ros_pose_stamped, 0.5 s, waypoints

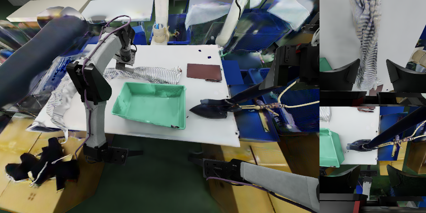R 280 -345 294, 45 0 -90, 3 -100 2, 87. L 548 268 97, 30 37 -88, 94 0 33, 87. Camera 52 -8 567, 41 10 -91, 12 -99 -6
right_pose: {position: {x: 0.2800, y: -0.3451, z: 0.2945}, orientation: {x: 0.973, y: 0.014, z: 0.229, w: 0.005}}
right_gripper: {position: 0.0870}
left_pose: {position: {x: 0.5483, y: 0.2677, z: 0.0968}, orientation: {x: -0.661, y: -0.708, z: -0.247, w: 0.016}}
left_gripper: {position: 0.0870}

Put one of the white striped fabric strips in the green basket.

left_pose: {position: {x: 0.5435, y: 0.2687, z: 0.0874}, orientation: {x: -0.647, y: -0.721, z: -0.244, w: 0.046}}
